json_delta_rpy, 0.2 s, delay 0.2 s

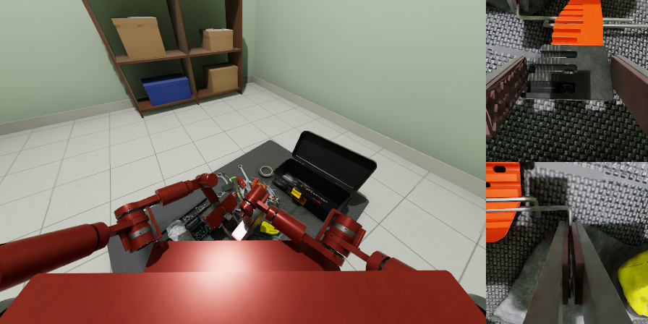R 393 -39 27, 10 -9 -99, 75 -64 13, 1. L 407 43 32, -36 -44 -82, -78 63 1, 59. Base. Camera 112 1 794, 71 -1 -71, -1 -100 0

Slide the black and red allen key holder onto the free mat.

{"right": {"position": {"x": -4.5, "y": 3.5, "z": 0.3}, "rotation": {"roll": 0.4, "pitch": 0.7, "yaw": -0.1}, "grip": 0.00}, "left": {"grip": 0.20}}
